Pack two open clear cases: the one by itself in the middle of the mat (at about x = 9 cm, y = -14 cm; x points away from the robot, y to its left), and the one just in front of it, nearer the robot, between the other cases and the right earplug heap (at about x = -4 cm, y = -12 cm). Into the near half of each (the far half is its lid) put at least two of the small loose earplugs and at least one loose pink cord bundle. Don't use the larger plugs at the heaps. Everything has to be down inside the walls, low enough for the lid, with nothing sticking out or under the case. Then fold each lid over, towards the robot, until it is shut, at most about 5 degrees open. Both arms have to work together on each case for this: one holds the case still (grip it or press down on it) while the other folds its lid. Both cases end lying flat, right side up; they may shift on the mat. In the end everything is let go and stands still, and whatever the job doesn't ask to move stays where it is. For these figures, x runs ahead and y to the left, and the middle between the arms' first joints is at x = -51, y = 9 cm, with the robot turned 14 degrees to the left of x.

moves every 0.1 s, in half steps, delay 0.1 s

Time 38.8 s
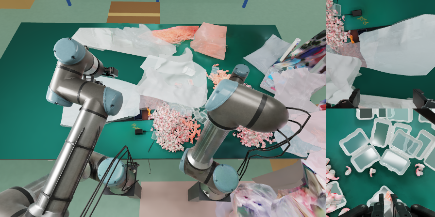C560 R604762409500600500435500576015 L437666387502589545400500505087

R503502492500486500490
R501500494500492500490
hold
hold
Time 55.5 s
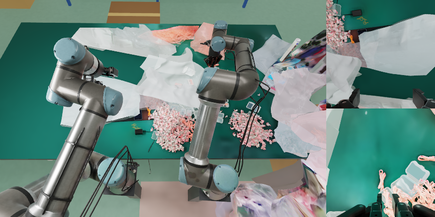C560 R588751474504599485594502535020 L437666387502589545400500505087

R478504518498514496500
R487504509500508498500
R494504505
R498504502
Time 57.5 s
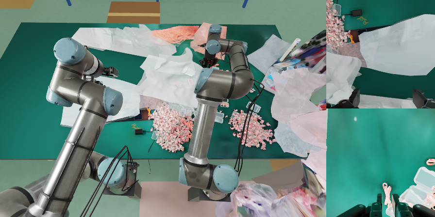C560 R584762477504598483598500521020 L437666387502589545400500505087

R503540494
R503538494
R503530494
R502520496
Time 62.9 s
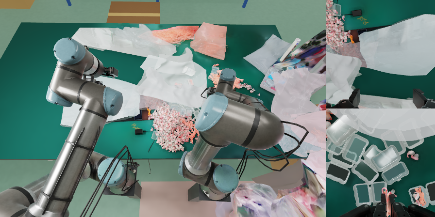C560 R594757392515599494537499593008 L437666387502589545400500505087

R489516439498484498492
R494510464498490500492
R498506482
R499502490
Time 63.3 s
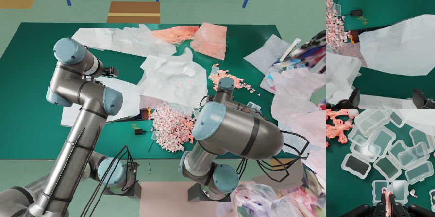C560 R593759383517598495530500596008 L437666387502589545400500505087

R500502496
hold
hold
hold
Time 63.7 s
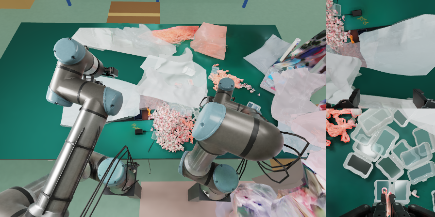C560 R593760383517598495529500596008 L437666387502589545400500505087

R500510500
R500518500
R500526500
R500528500
R500530500
R500528502
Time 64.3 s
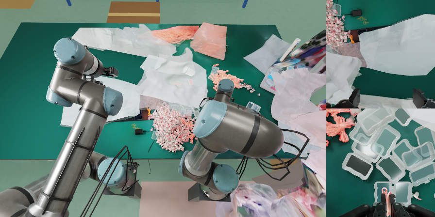C560 R593762383516599495529500596008 L437666387502589545400500505087

R500522502
R500516502
R500510500
R500506500500498500514
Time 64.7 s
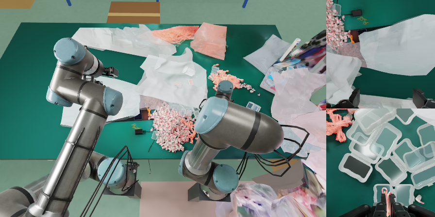C560 R593765383516599495529500596008 L437666387502589545400500505087

R500504500500498500513
R500502500500498500513
R500500502500500500513
R500500502500500500505
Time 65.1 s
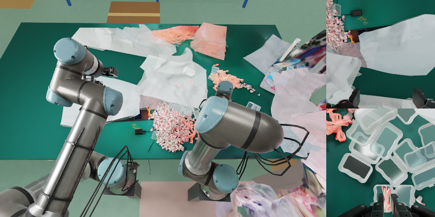C560 R593765383516599495528500596019 L437666387502589545400500505087

hold
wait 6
R500476498
R500452498
R500454500
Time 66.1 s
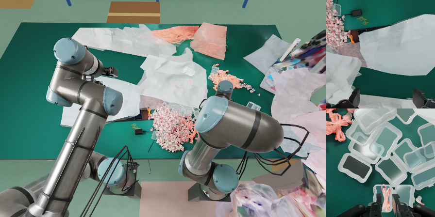C560 R593765383516599495528501596021 L437666387502589545400500505087

R500462500
R500478500
R500488500
R500494500
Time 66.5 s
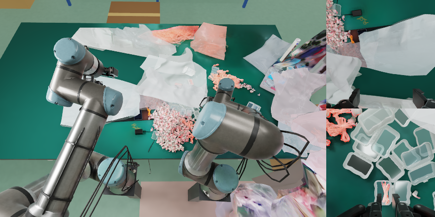C560 R593760383516599495528501596021 L437666387502589545400500505087

hold
hold
hold
hold
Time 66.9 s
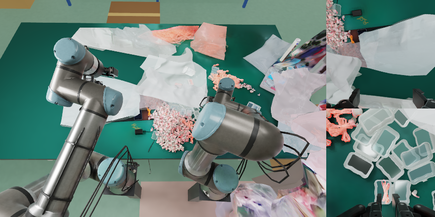C560 R593759383516599495528500596021 L437666387502589545400500505087

hold
R508502501500498502500
R527504507501494508500
R554506512502486516500
R580508518503480524500
R599508520505476528500
R604506517507474527500
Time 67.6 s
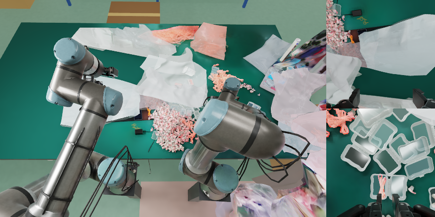C560 R598760384511599496523501597021 L437666387502589545400500505087

R590504513507478523500
R563504507506486515500
R539502504503492510500
R520502502502496504500
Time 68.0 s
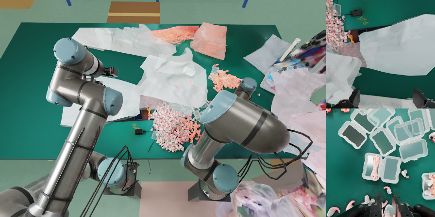C560 R609760386502600499514501599021 L437666387502589545400500505087

R510502501
R506502499
R504502500
hold
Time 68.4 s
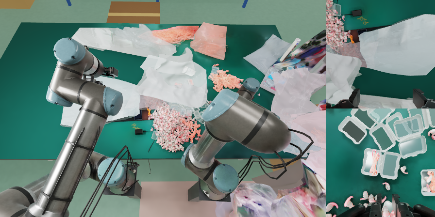C560 R611760386500600500513500599021 L437666387502589545400500505087

hold
hold
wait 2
R490508501500500502506
R482516502500500500506
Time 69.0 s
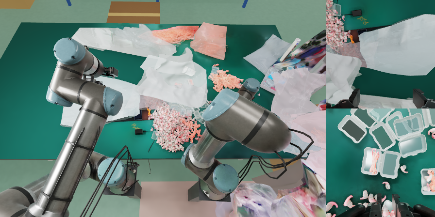C560 R611761386500600500513500599021 L437666387502589545400500505087

R474524503500500500506
R468528503500500500506
R474524503
R480526502
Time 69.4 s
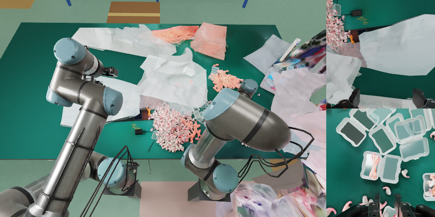C560 R608763386500600500513500599027 L437666387502589545400500505087

R488528503
R494530503
R496528502
R498520500
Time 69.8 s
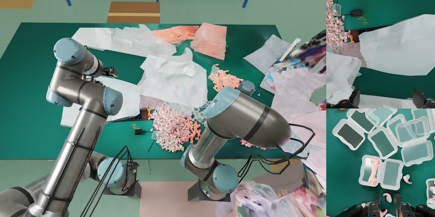C560 R607766387500600500513500599027 L437666387502589545400500505087

R498514500
R498508500500500500473
R500504500500500500473
R500502502500500500473
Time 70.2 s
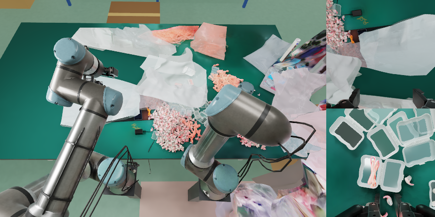C560 R607768386500600500513500599027 L437666387502589545400500505087

R500500502
R500500500500500500486
R500500500500500500487
R500498502500500500487
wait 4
R500468500
R500436500
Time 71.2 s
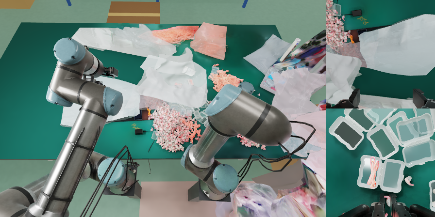C560 R607768387500600500513500599012 L437666387502589545400500505087

R500436500
R500448500
R500468500
R500484500
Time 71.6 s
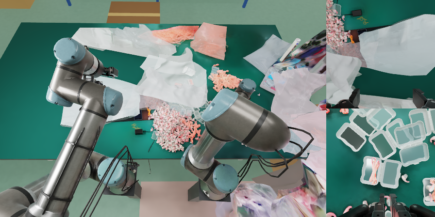C560 R606762387500600500513500599012 L437666387502589545400500505087

R500492500
hold
hold
hold
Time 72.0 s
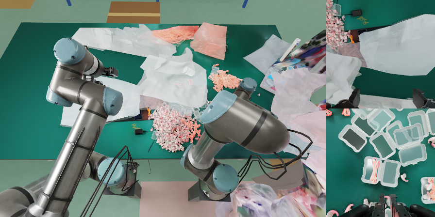C560 R606760387500600500513500599012 L437666387502589545400500505087

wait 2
R496504498500502500490
R483504494500512500490
R465506488500524500490
R444508480498538500490
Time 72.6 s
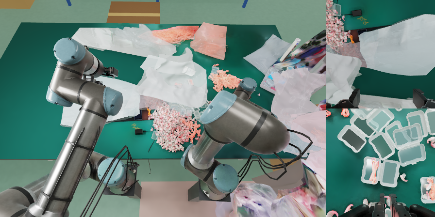C560 R606760387500600500515500599012 L437666387502589545400500505087

R429506473500550500490
R420508468500556500490
R420508466500558500490
R428508467500552500490
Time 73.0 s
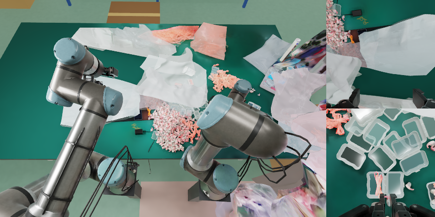C560 R598761384500600500533500595012 L437666387502589545400500505087

R443506472500542500490
R462504480500528500490
R476504486500516500490
R487502493500508500490
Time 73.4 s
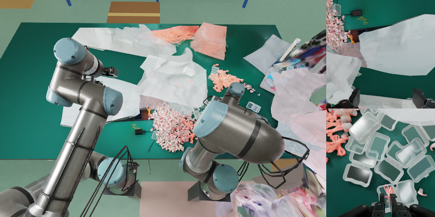C560 R591762381500600500550500587012 L437666387502589545400500505087

R494502497
R498500498
hold
hold
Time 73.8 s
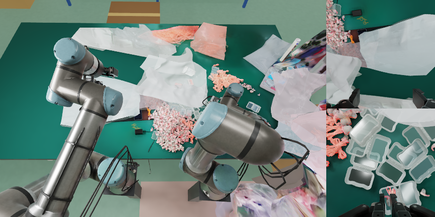C560 R590762380500600500552500586012 L437666387502589545400500505087

hold
R498508498
R498516498
R498522500498502500490
R500526500
R500524500
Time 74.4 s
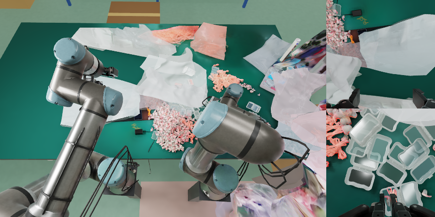C560 R590763380500600500552500585012 L437666387502589545400500505087

R500518500
R500512500
R500506500500500500514
R500504500500500500508
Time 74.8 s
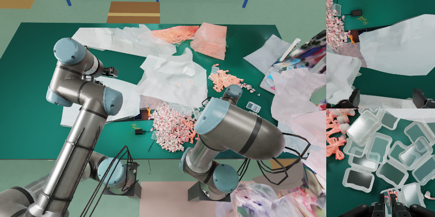C560 R590766380500600500553500585012 L437666387502589545400500505087

R502502500500500500508
R502500500500500500508
R502500502
hold
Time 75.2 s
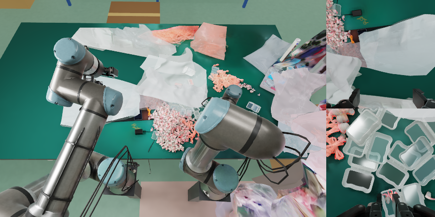C560 R590766380500600500553500585020 L437666387502589545400500505087

hold
hold
hold
hold
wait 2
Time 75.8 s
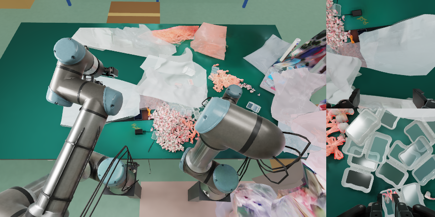C560 R590766380500600500553500585020 L437666387502589545400500505087

hold
R498474498
R498448498
R498448500
R500458500
R500474500
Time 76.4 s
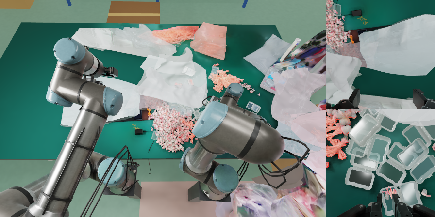C560 R590762380500600499553500585020 L437666387502589545400500505087

R500488500
R500494500
hold
hold
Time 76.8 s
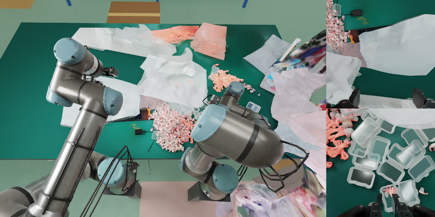C560 R590760380500600499553500585020 L437666387502589545400500505087

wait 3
R500500500500502500500
R500500504500508500500
R503500508500518500500
R507500513500532500500
R510502517500544500500
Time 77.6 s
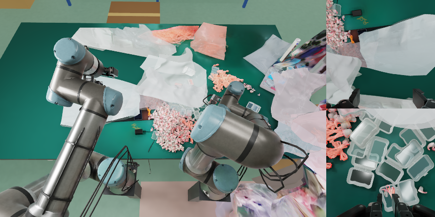C560 R590759380500600500555500583020 L437666387502589545400500505087

R512502521500556500500
R515502527500566500500
R517502530500574500500
R519502532500582500500
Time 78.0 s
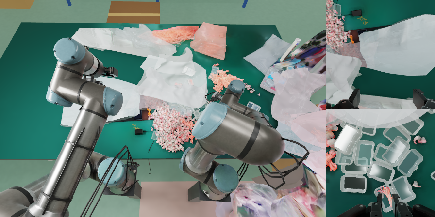C560 R591759383500600500572500569020 L437666387502589545400500505087

R522502534500586500500
R522504534500588500500
R522504534500590500500
R522504534500588500500
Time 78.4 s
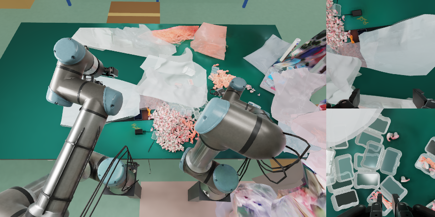C560 R594760387500600499591500540020 L437666387502589545400500505087

R522504534500586500500
R519504532500580500500
R517504528500572500500
R515504525500562500500
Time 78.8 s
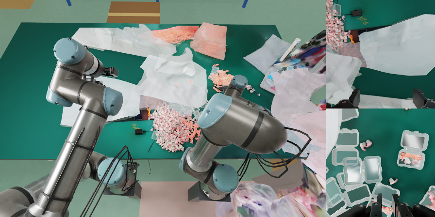C560 R596760391500600499600500506020 L437666387502589545400500505087

R512504519500550500500
R510504515500536500500
R505502510500524500500
R505502506500514500500
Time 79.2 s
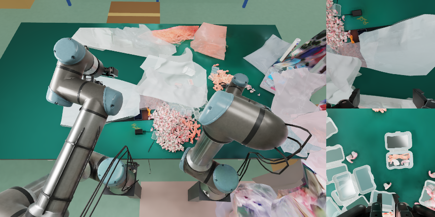C560 R598760393500600499599500483020 L437666387502589545400500505087

R502502504500508500500
hold
hold
hold
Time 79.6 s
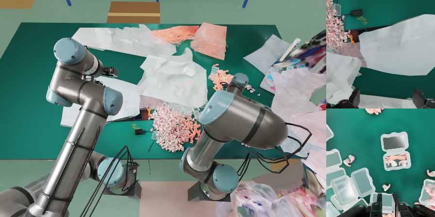C560 R598760394500600499598500479020 L437666387502589545400500505087

hold
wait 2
R501508508
R504516516
R505524524
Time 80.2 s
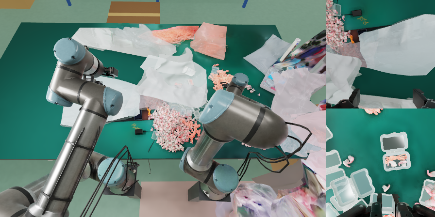C560 R599761394500600499598500478020 L437666387502589545400500505087

R505528528
R503524524
R502526516
R499528510
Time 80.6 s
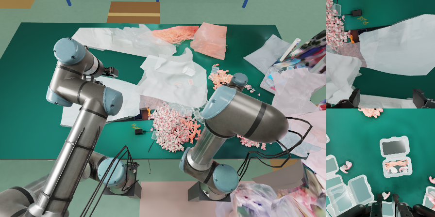C560 R599764397500600499598500478020 L437666387502589545400500505087

R498530504
R498528502
R498522500
R496516498
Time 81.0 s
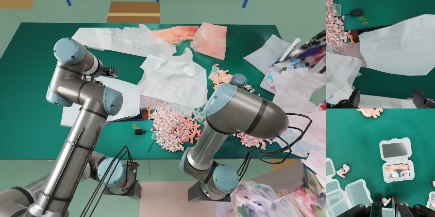C560 R600767398500600500598500478020 L437666387502589545400500505087

R496510498500498502480
R496506498500498502480
R496504498500498502480
hold
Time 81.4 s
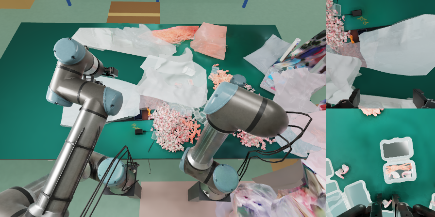C560 R599768398500600500598500479017 L437666387502589545400500505087

R500502498500500500486
R500500498500500500486
R500500498500500500486
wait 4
R500468498
R500436498
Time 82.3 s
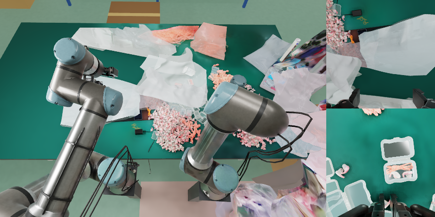C560 R599768398500600500598500479013 L437666387502589545400500505087

R500436498
R502446504
R502464502
R502480502
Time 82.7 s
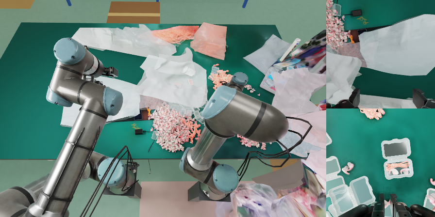C560 R599763398499600500598501479013 L437666387502589545400500505087

R502488502
R502492504
R502494504
R502496502
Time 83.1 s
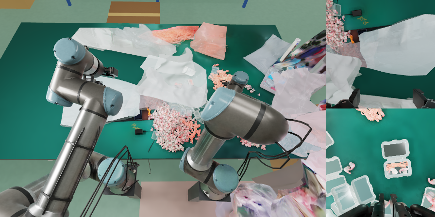C560 R599761398499600500598500479013 L437666387502589545400500505087

hold
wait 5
R498502498500496500490
R498502496500488500490
R497502492500480500490
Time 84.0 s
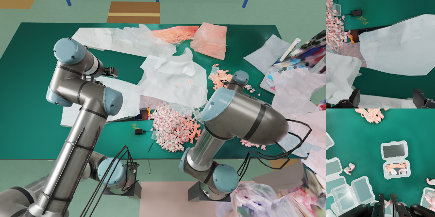C560 R599760398500600500598500480013 L437666387502589545400500505087

R497502488500470500490
R497500486500462500490
R496498484500454500490
R496498480500446500490
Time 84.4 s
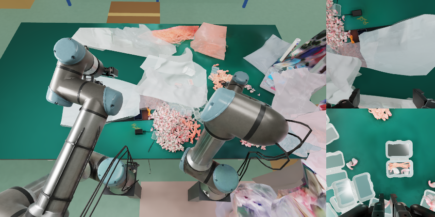C560 R599761397500600500600500491013 L437666387502589545400500505087

R496498478500438500490
R495498476500432500490
R495500474500426500490
R493500473500422500490
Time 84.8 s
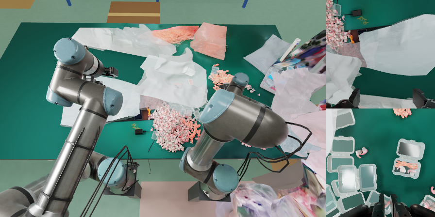C560 R598760394500600500599500516013 L437666387502589545400500505087

R493500471500418500490
R493500471500414500490
R493500469500412500490
R493500469500410500490
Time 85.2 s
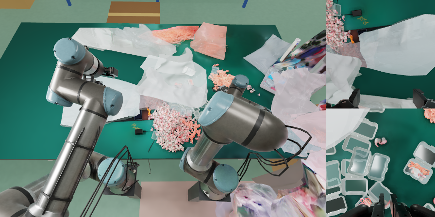C560 R598760391500600500588500548013 L437666387502589545400500505087

R493500469500408500490
R493500469500408500490
R493500469500410500490
R493500469500410500490
